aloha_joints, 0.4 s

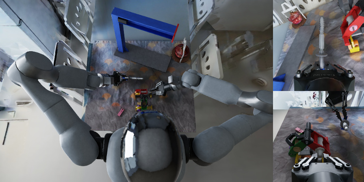R joints 7 32 -74 110 44 -16 -35, 346 -46 110, -2 69 -72, 100 2 -1, 17. L joints -49 -52 138 -112 -53 -12 -11, 449 109 104, 37 -60 -71, -89 -2 -45, 13. Camera -8 28 1217, 31 1 -95, 2 -100 -1
[-0.857, -0.905, 2.416, -1.952, -0.922, -0.213, -0.186, 0.12, 0.119, 0.560, -1.293, 1.919, 0.773, -0.287, -0.606, 0.16]

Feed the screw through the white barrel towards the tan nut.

[-0.817, -0.967, 2.384, -1.823, -0.697, -0.339, -0.140, 0.00, 0.119, 0.560, -1.293, 1.919, 0.773, -0.287, -0.606, 0.00]
